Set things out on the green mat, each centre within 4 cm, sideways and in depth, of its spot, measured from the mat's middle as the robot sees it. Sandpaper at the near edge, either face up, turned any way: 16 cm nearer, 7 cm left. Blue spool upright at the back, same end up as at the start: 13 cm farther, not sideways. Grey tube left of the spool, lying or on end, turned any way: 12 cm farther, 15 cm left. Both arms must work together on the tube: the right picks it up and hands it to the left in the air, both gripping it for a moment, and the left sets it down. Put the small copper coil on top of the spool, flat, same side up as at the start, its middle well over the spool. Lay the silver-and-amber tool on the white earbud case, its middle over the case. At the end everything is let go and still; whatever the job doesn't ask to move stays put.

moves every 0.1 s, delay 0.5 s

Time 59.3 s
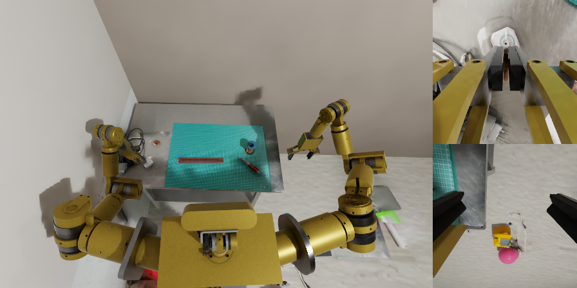C560 R614777389499600498600501506092e651724354 L399796395520597511546500411005e388749336

L504508502
L503506501
L502505500
L501506500
L501507500
L501507500
L500505500e494502497
L500504499e493502498
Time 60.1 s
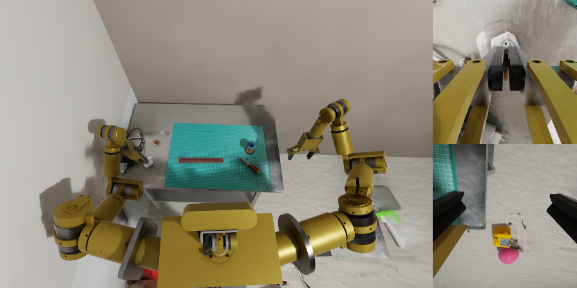C560 R614777389499600498600501506092e651724354 L400799396520597511546500411005e388749335

L498505499
L499503500
L500501500500500500517
L500500500500500500517
L500500500500500500514
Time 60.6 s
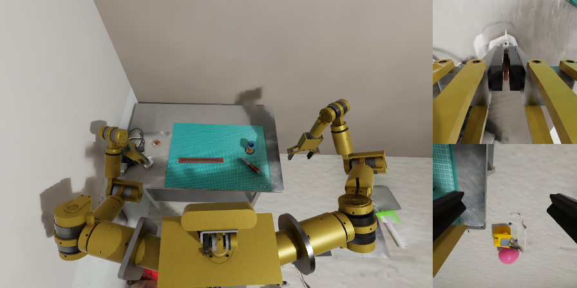C560 R614777389499600498600501506092e651724354 L401802396521597510546500411005e388750334

hold
hold
hold
hold
L500494500500500500531
